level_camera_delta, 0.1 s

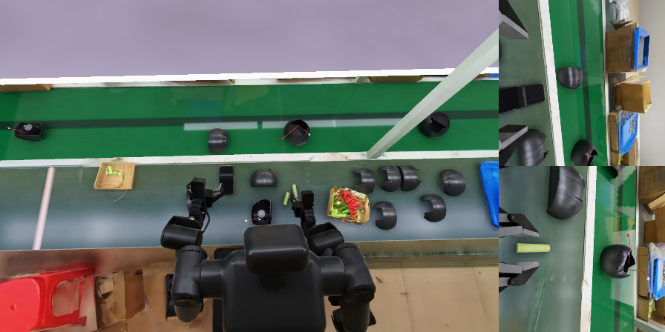R 222 1300 281, -8 65 76, 100 1 9, 38. L -173 1152 304, 10 59 80, 99 -2 -11, 107. Camera 1369, 0 95 31, 100 0 0

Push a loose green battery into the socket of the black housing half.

R499503501500500500501
